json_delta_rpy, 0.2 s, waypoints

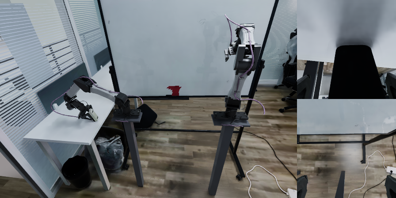R 275 -396 451, 48 0 -88, 0 -100 1, 90. L 89 713 56, 12 -53 -84, 97 25 -2, 88. Camera -855 -7 833, 83 18 -53, 16 -98 -9

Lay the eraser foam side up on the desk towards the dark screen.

{"left": {"position": {"x": 5.9, "y": -1.1, "z": 3.9}, "rotation": {"roll": -0.3, "pitch": -1.0, "yaw": 0.0}, "grip": 0.92}}
